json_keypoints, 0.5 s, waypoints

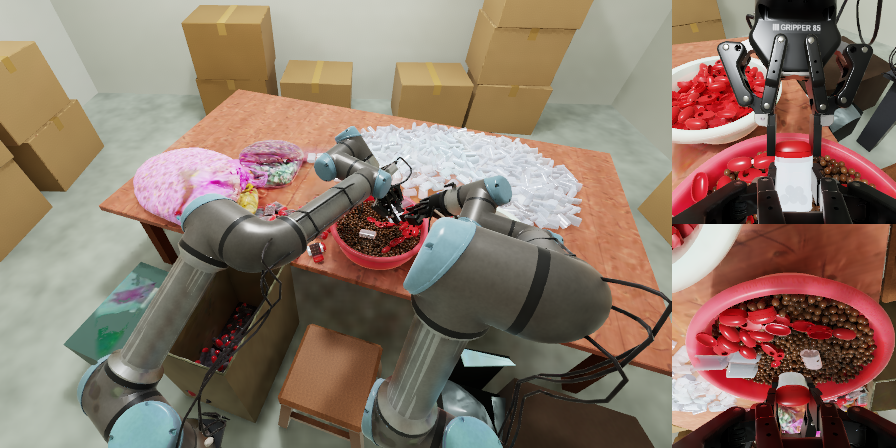R 636 -251 196, 41 58 -71, -82 57 -1, 36. L 650 -230 171, -41 -58 -71, -82 58 0, 35. Camera -129 -55 952, 69 3 -73, 4 -100 0
{"right": {"points": [586.9, -320.1, 280.9, 659.2, -266.9, 196.4, 613.1, -234.6, 196.1]}, "left": {"points": [698.9, -161.0, 255.4, 627.0, -214.2, 170.8, 672.1, -246.2, 170.6]}}

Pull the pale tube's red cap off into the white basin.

{"right": {"points": [571.6, -340.9, 304.9, 635.5, -282.0, 220.3, 606.3, -261.4, 220.1]}, "left": {"points": [698.2, -162.0, 255.5, 633.9, -220.7, 171.0, 663.4, -241.7, 170.9]}}
